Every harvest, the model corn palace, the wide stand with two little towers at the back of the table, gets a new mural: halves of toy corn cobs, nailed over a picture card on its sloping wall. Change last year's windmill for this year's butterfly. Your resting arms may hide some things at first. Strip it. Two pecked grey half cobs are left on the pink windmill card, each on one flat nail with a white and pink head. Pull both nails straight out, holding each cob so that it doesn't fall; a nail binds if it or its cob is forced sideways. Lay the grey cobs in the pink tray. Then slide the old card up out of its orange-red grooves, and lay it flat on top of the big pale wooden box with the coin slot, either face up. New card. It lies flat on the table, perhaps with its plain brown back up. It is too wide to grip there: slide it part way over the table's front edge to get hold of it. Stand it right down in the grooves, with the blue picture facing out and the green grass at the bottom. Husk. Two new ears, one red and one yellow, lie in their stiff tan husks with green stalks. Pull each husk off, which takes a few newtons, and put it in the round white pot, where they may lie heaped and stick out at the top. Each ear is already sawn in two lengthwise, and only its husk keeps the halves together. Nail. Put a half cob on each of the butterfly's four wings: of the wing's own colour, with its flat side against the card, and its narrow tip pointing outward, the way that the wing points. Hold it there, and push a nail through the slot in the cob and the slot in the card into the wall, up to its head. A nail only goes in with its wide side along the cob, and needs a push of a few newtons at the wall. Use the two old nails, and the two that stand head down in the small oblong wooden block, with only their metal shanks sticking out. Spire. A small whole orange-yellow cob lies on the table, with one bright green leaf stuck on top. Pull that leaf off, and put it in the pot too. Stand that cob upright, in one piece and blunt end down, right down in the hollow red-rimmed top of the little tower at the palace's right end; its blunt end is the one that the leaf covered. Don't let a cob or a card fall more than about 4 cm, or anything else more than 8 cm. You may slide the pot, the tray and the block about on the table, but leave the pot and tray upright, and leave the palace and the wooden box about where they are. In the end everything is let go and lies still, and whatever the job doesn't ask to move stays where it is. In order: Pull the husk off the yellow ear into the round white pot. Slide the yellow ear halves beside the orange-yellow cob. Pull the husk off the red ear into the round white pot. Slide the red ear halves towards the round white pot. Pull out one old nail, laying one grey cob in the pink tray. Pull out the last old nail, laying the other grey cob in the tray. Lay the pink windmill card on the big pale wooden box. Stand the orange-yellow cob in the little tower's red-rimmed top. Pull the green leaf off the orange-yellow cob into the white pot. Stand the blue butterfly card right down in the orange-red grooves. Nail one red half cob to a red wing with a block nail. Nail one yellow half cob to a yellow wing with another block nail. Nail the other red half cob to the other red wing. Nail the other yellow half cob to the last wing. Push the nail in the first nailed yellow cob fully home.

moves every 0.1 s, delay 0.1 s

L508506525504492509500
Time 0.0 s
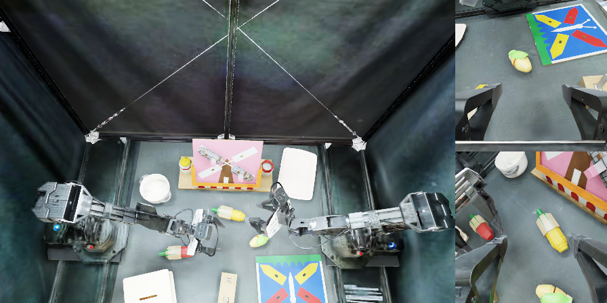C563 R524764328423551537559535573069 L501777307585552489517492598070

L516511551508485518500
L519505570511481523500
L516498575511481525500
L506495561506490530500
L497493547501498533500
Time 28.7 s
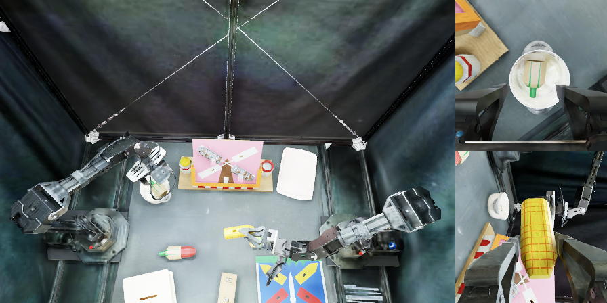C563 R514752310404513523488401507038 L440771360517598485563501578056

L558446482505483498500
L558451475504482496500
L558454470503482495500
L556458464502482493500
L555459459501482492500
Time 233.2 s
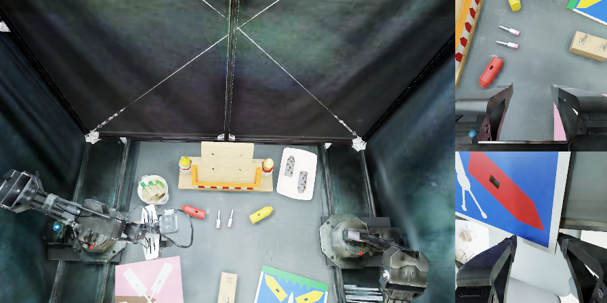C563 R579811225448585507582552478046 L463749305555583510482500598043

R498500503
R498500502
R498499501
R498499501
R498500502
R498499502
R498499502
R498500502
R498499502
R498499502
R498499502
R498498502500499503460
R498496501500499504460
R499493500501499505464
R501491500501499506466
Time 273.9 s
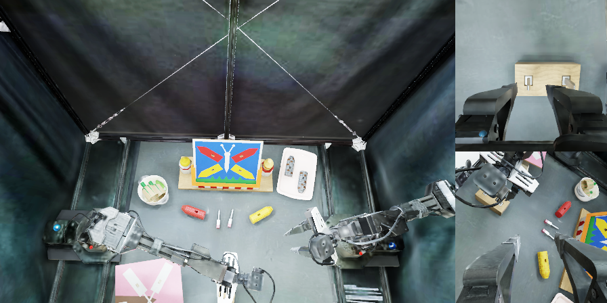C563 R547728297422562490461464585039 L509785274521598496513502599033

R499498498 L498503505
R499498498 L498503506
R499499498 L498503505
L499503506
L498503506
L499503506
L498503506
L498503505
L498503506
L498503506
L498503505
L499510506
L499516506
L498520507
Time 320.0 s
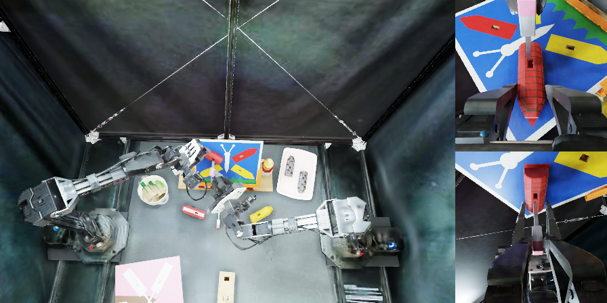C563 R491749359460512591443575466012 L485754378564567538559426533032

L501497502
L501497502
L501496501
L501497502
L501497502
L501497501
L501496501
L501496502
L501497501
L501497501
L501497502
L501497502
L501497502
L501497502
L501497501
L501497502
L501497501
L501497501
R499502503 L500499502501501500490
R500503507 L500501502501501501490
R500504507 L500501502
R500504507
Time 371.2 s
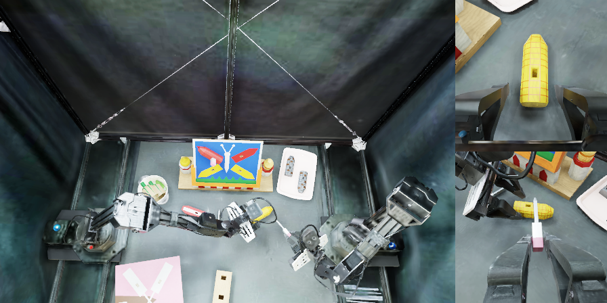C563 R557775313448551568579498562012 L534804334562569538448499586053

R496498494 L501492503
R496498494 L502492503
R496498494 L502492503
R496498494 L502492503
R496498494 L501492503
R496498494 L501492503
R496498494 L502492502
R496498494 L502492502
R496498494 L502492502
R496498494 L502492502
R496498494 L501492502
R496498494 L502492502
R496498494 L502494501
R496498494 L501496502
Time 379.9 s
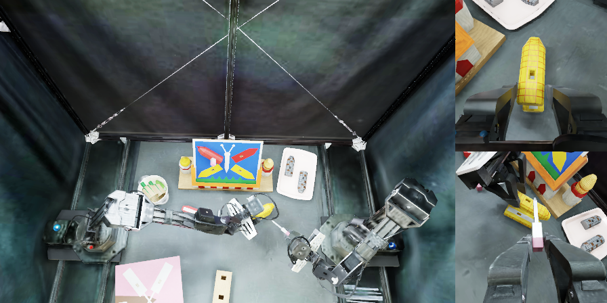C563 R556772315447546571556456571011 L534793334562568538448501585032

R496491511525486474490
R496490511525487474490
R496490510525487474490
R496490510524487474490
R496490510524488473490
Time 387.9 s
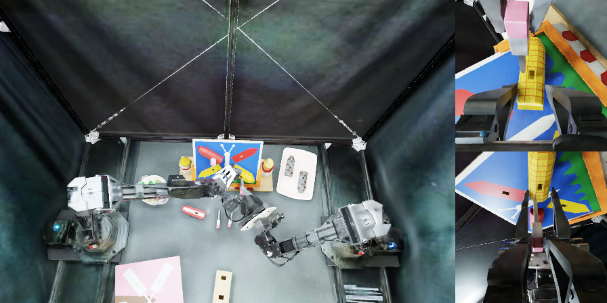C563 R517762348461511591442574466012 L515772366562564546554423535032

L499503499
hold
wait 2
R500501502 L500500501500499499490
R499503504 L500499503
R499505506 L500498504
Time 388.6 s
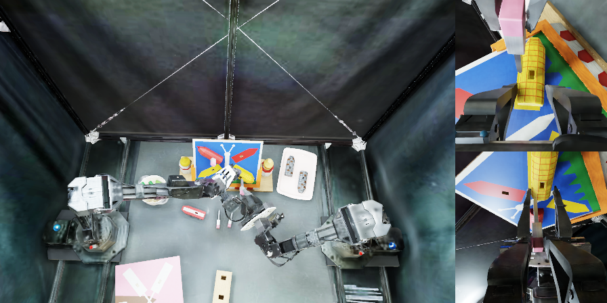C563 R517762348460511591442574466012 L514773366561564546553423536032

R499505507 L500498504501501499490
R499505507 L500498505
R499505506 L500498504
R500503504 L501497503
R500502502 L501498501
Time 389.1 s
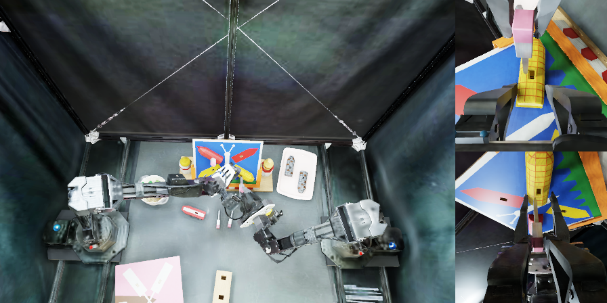C563 R517764351461511591442574466012 L514773368562564546553423536032

L501498501
hold
L501498500
L501498501
L501498501
L501497500
hold
L501498500
L501498500
L501498500
L501497500
L501498500
hold
hold
L501498500
hold
L501498501
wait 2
L501498500
hold
L501498500
hold
R499502502 L501499502
R499506504 L501500504501500499490
R499505505 L501500504
R500503505
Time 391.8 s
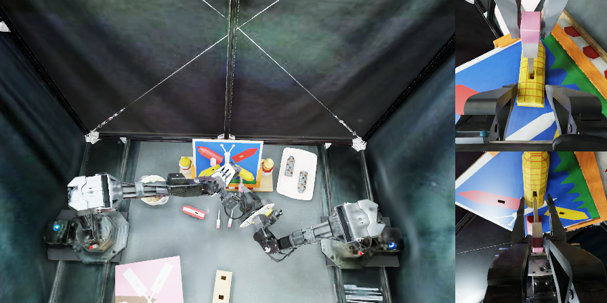C563 R516765351460511591442574466012 L514773368562563546553423535032

R500502504 L500503501
R500502504 L500503500
R499503506 L500502500
R499504507 L499502500
R500503507 L500502500
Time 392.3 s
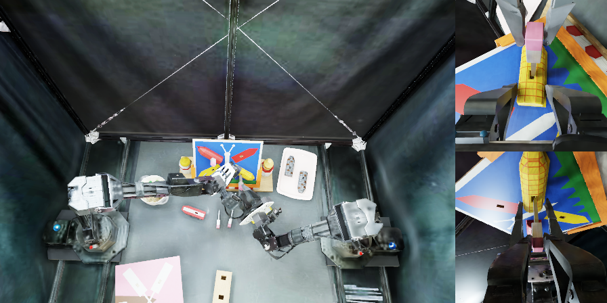C563 R516767354460511591442574466012 L514772369563562547552422534032

R501504507
R500505509
R500504508
R499503504 L500502499
hold
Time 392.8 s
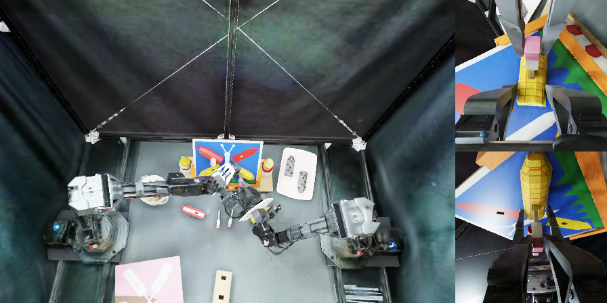C563 R516768357461511591442574466012 L514772369563563547552422534032

L500502499
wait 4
R500501501
R500502503
R500502505499501500490
R500503505
R501503506
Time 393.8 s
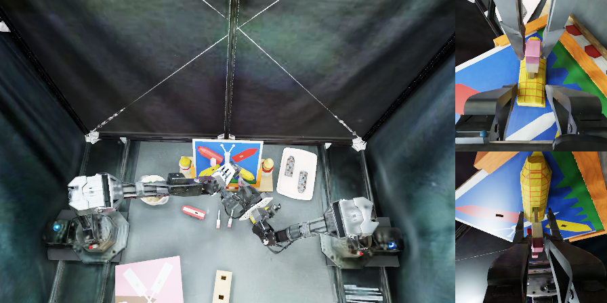C563 R516769358461511591442574466012 L514773369562563547552422534032

R502502507
R502503508499502500490
R503503508
R504503508
R504504509
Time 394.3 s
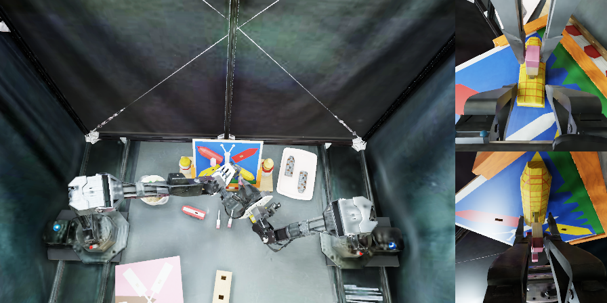C563 R516769360461512591442574466012 L514773369562563547553422535032

R503503508
R502502506
R502501504
R502502504
R503502504
R503501504
R503501504
R503501504
R502501504
R502501504
R502501504
R502501504
R502501504
R502501504
R502501503
R502501503
R502501502
R502501502
R502502502
R502501503
R501501502
R502501503
R502502502
R502500503
R502501502
R502501505
R503503507
R504503508
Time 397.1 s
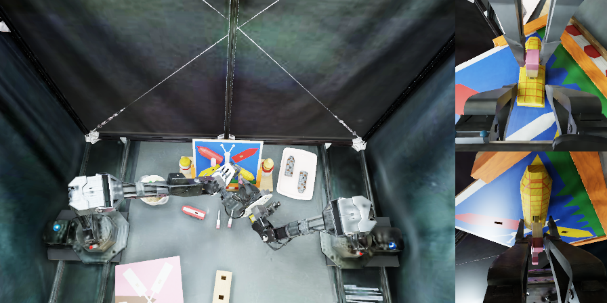C563 R516770361461512591442574466012 L514773369562563547553422535032

R504503507
R504502506
R504503506500502500490
R505503506
R505503507
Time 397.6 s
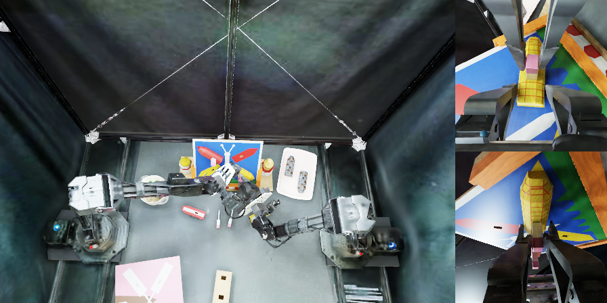C563 R516771363461512591442574466012 L514773369562563547553422535032

R506504508500503500490
R508504509499504500490
R509505510499505500490
R510505511499505500490
R510505511498505500490
R510504511498505500490
R508503509499504500490
R506502506500503500490
R504501504500502500490
R502500503500501500490
R501501500500500500490
R500500500
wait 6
R500499498500499500527 L500500500500500500514
R500498495500499500527 L500500500500500500511
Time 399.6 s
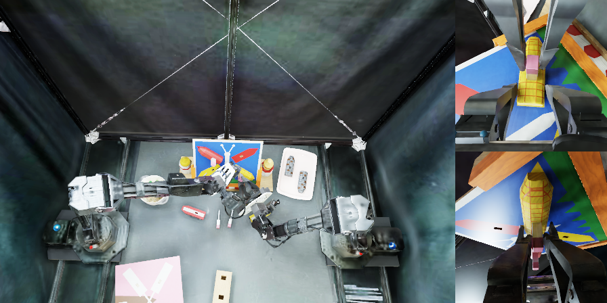C563 R516771364462512592442574466014 L514773369562563547553422535032

R500498495501499500521 L500500500500500500509
R497496492
R496495492502497500500
R495496492501497500500
R495496491501497500500
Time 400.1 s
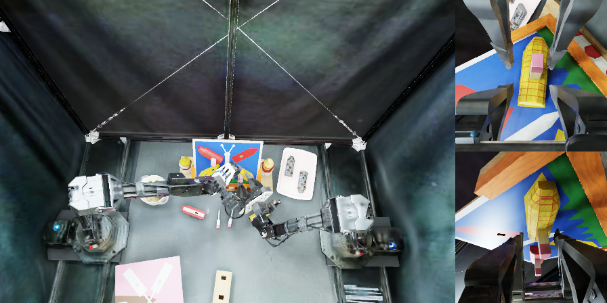C563 R518772365465513593441574467037 L514773369563563546553422534041

R495496491501496501500
R495496491502496501500
R494495491502496501500
R495495491501497501500
R494495491501496501500
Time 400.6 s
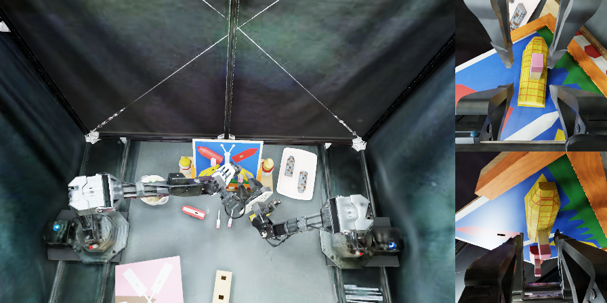C563 R518772365465513593441574467037 L514773369562563547553422534041

R495495491501496501500
R494495491501496501500
R495495491502496501500
R494494491501496501500
R494495491501496501500
R494494491501496501500
R495495492501497501500
R495495491502497501500
R501493478502497501516 L497492488500500500512
R507492464502496501516 L494485477500500500512
R509491455499498504509 L491480468500500500507
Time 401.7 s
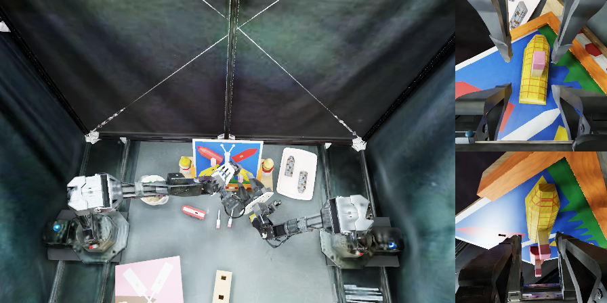C563 R519772363466513593441574468048 L514771368562562547552422534049

R509489453496501508500 L488481464
R505493467489509517500 L481479459494496498500
R502497480484515525500 L475478454489492495500
R495501488481518529500 L468478447481487492500
R491504491480519530500 L462482444475483491500
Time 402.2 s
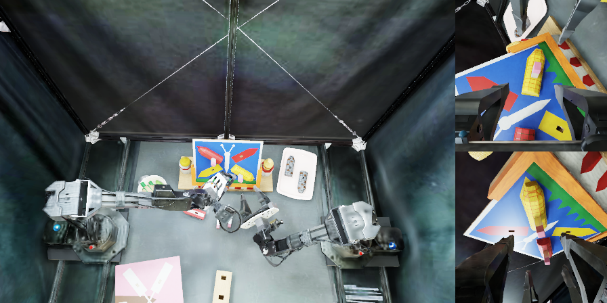C563 R523772352474520595427560468052 L508761353562562547547422542053

R488506490480520530500 L459486446471481491500
R486507491480521530500 L457492448470481492500
R484508491481522530500 L455496450469481494500
R482508491481522531500 L453498451469481495500
R479508489482522531500 L450500451468481498500
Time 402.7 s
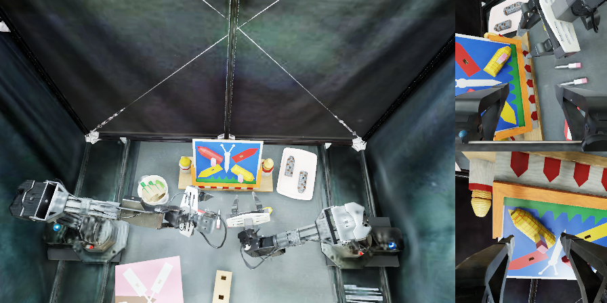C563 R521778350496544590401509491053 L489750328562571534512449585053

R477508487482523531500 L448501451468481500500
R474507486482523530500 L444503452468482503500
R472505486482524530500 L441504453469484505500
R469503485482524530500 L461506470481491505500
R466502484482525531500 L482508487493497504500
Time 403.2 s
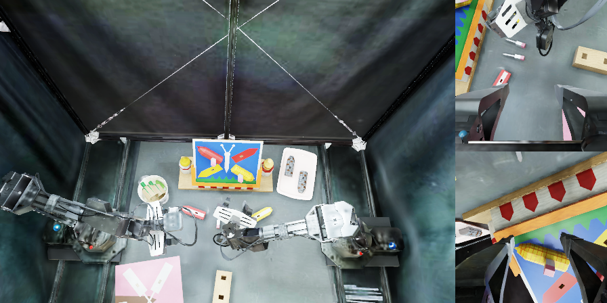C563 R513785347505568573410471533053 L466747307558581512483498599053

R463499484482525530500 L496511497500500504500
R461497483482526530500 L500511499502501503500
R459494484482526529500 L501510500502501503500
R457492484482526529500 L501510500502501503500
R454488485481526529500 L502509500502501503500
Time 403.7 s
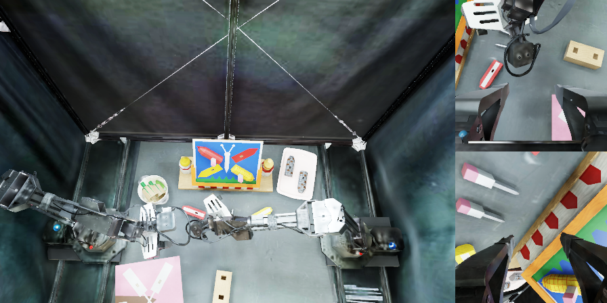C563 R500789342500587550450457575053 L463747305557581509481502598053

R453487486480526528500 L502509500502500503500
R451483487480527528500 L502510499502501503500
R450481488480527527500 L502510500502501503500
R450480491479527526500 L503509500502501503500
R449481493479526526500 L502510500502501503500
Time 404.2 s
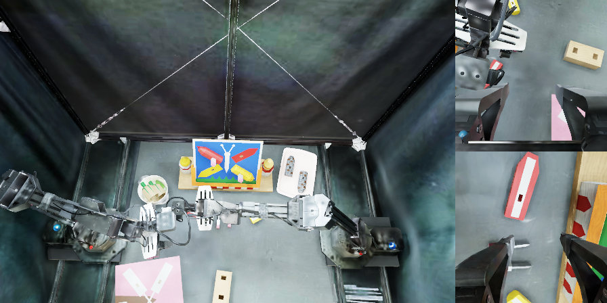C563 R484789339485595528498471596053 L462747305557582509481503598053

R458492494484520521500 L502509500503501503500
R467503495488514516500 L503509499503501503500
R479514494494507510500 L502509500502501503500
R485518493498502507500 L502509500502501503500
R491509492500500505500 L502510499502501503500
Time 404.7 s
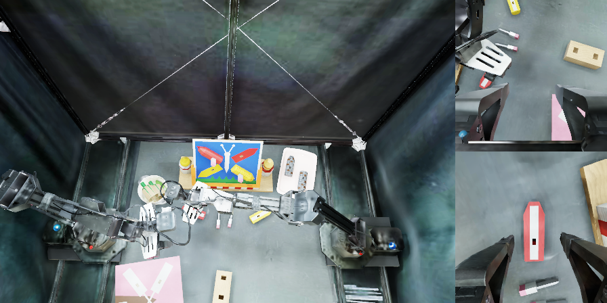C563 R470794339469594513531497595053 L462747305557582509481502598053

R494498493501500504500 L503509499502501503500
R495490493501500503500 L503510500503501503500
R495488493501500503500 L503510500502501503500
R494487493501500503500 L503509500502501503500
R494487493501500503500 L502509500502501503500
R494487493501499503500 L503509499503501503500
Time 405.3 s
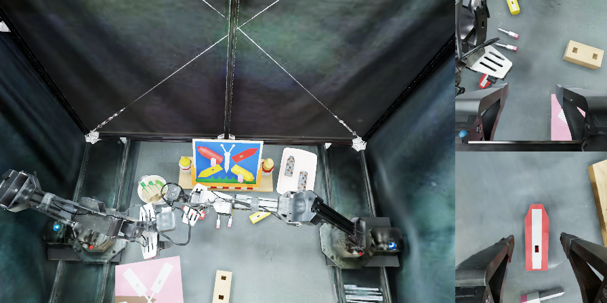C563 R469800339468594512531498595053 L462747305557582509481503598053

R494486493501499504500 L503509499503501503500
R493485493501499504500 L503510500502501503500
R494485494501500504500 L503509500502501503500
R494485493501500504500 L502509499502501503500
R494485494501499504500 L502509499502501503500
R494485494501499503500 L502509500502501503500
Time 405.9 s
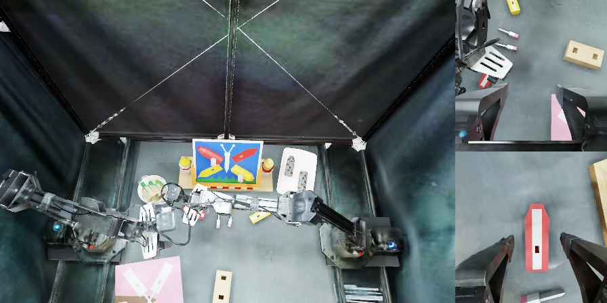C563 R469800339468594512531499595053 L462747305557582509481503598053

R495485493501499503500 L502509500503501503500
R493484493501499504500 L503510500503501503500
R493484494501500504500 L502510500503501503500
R493485494501500504500 L503510500502501503500
R493484493502499504500 L503510500502501503500
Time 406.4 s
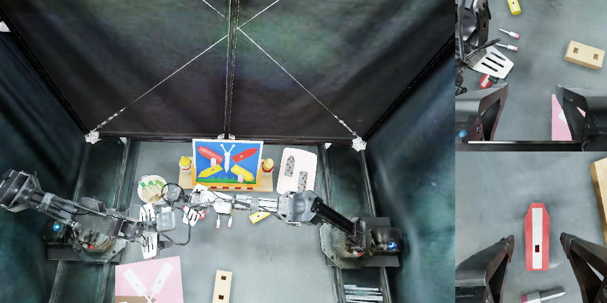C563 R470800339468594512531499595053 L462747305557582509481502598053

R494492495501500504500 L502509499502501503500
R494499496501500503500 L503509499502501503500
R495502496 L502509500502501503500
R495501496 L502509500502501503500
R495496496 L502509500502501503500
R495496495 L503509499502501503500
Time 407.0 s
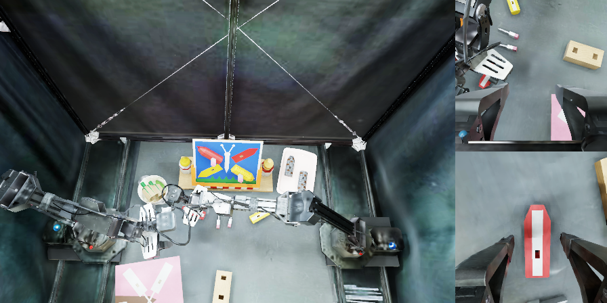C563 R469804339468594512531499595053 L462747305557582509481503598053

R494495495501500503500 L503510500503501503500
R494497494501500503500 L502509500503501503500
R494497495501501503500 L502509500503501503500
R494497495501501503500 L502509500502501503500
R494493495501500503500 L503509499502502503500
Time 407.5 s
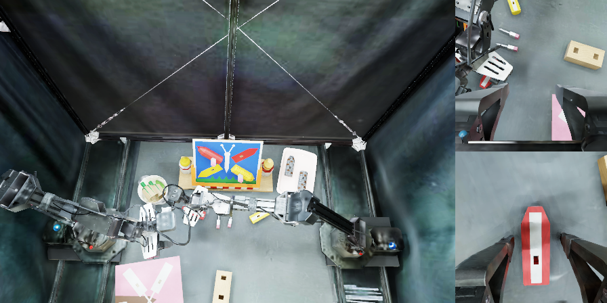C563 R469808340468594512533499595053 L462747305557582509481502598053

R494491494501499503500 L503509500502501503500
R494489494501499503500 L503510499502501503500
R494488494501499504500 L503509499502501503500
R494488493501499503500 L503509500502501503500
R494487494501500503500 L503509500503501503500
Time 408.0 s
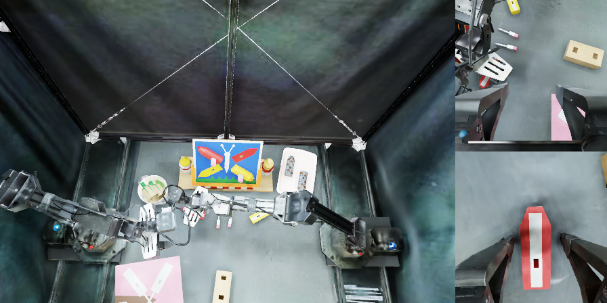C563 R469809340469594512533499594053 L462747305557582509481503598053

R493485493501499504500 L503509500503501503500
R493486493501499504500 L503509500502501503500
R494486494501499503500 L503509500502501503500
R494486494502499503500 L503509500502501503500
R493486494502499503500 L503509500502501503500
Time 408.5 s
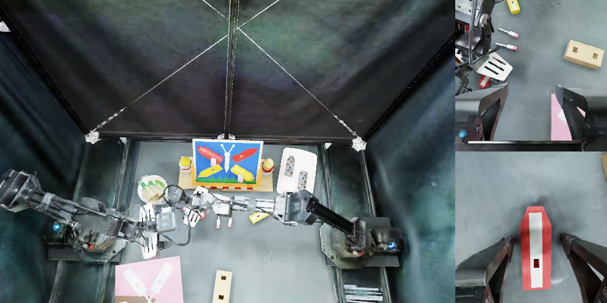C563 R470810340469594512533499594053 L462747305557582509481503598053

R493486493501499504500 L503509500502501503500
R493486494501500504500 L503509500503501503500
R493485495501500504500 L503509500503501503500
R494486494501499503500 L503509500502501503500
R494486494501499503500 L503509500502501503500
R492483492501499504500 L503509500502501503500
R491480492502499505500 L503509500503501503500
R491480492501499505500 L503509500503501503500
R491480493501499504500 L503509500502501503500
R492480493501499504500 L503509500502501503500
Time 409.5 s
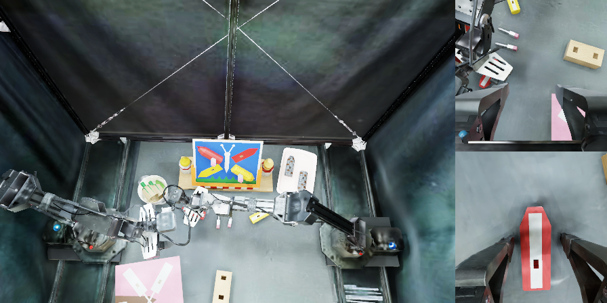C563 R470810340469594512533499594053 L462747305557582509481502598053

R492480493502500504500 L503508500502501502500
R491480494502499505500 L503509500503501503500
R491480493502499505500 L503509500503501503500
R491481492501499505500 L503509500503501503500
R491480492501499505500 L503509500502501503500
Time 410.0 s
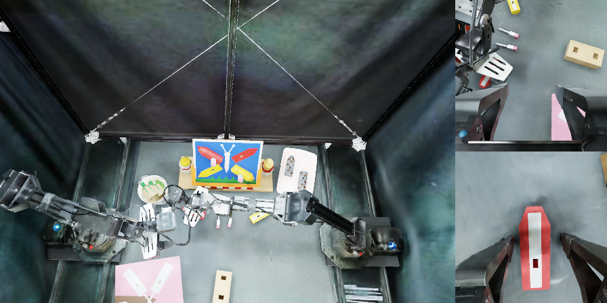C563 R470810340469594512533499594053 L462747305557582509481502598053

R492481494501499504500 L503509500502501503500
R492480493501499504500 L503509500502501503500
R492480493501499504500 L503509499502501502500
R491480493501499505500 L503509500502501503500
R490480493502499505500 L503508500502501503500
R490479493502499505500 L503509501503501503500
R491480493502499505500 L503509500503501503500
R500500500500500500500 L503509500503501503500
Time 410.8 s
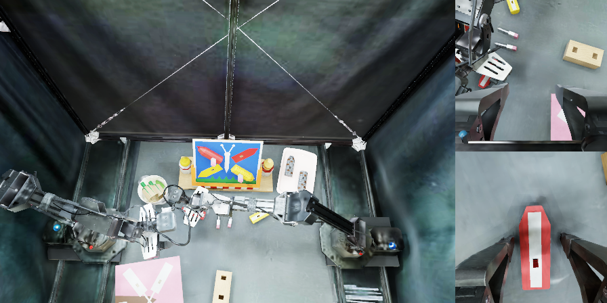C563 R470810340469594512533499594053 L462747305557582509481503598053

L503509500502501503500
R499497498 L503509500502501503500
R499497498 L503509500502501503500
R499497498 L503509500502501503500
R498497498 L503509500502501503500
R496493497501500502500 L503509500503501503500
R495490495502499502500 L503509500503501503500
R496491495 L503509500503501503500
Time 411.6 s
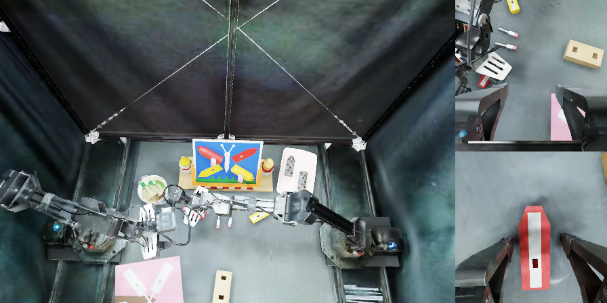C563 R470810340469594512533499594053 L462747305557582509481503598053

R495491495 L503509500502501503500
R495491496 L503509500502501503500
R495490496502499502500 L503509500502501503500
R495491495 L503509500502501503500
R495492495 L504509500503501503500
R495491495 L503509500503501503500
R495491495 L503508500503501502500
R495491496502499502500 L503508500502501502500
R495491495502499502500 L503509500502501503500
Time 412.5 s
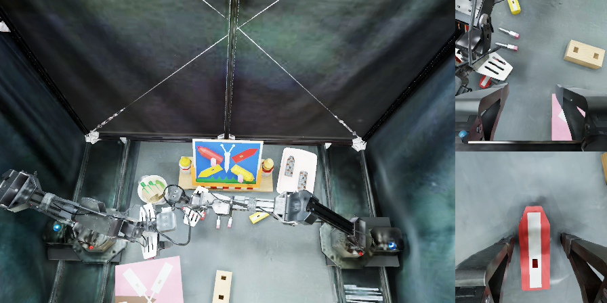C563 R470810340469594512533499594053 L462747305557582509481502598053

R495491495 L503509500502501503500
R495491495 L503509499502501503500
R495491495502499502500 L503509499502501503500
R495491495 L503508500502501502500
R495491495 L503509500502501503500
R495490495501499503500 L503509500502501503500
R495491496 L502509500502501503500
R496492495 L503509500502501503500
R496491495 L502509500503501503500
R496492495 L503509500503501503500
R496491494 L503509500503501503500
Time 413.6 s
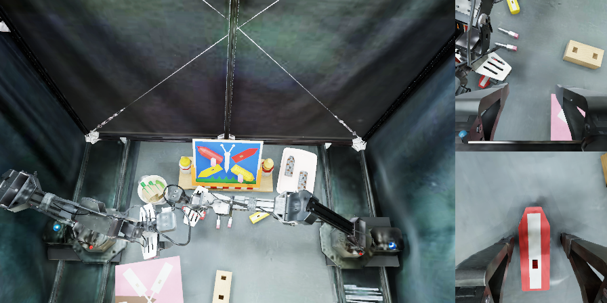C563 R470810340469594512533499594053 L462747305557582509481503598053

R496491495 L503508501502501503500
R496491495 L502509500502501503500
R496491495 L503509500502501503500
R496490494 L503508500502501502500
R496491495 L503508500503501503500
R495490494 L503508500503501503500
R495490495502499502500 L503509500502501503500
